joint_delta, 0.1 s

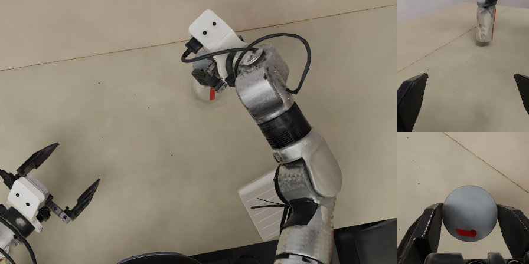R joints -81 -38 30 29 23 73 43, 413 -108 126, 44 36 -82, 63 -78 -1, 50. L joints 1 38 13 -26 -30 21 -44, 278 126 113, 67 -72 -20, -74 -67 -8, 82. Camera 56 -38 981, 28 -4 -96, -14 -99 0

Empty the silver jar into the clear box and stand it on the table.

R526500459345540606459459 L527410412436565491609500
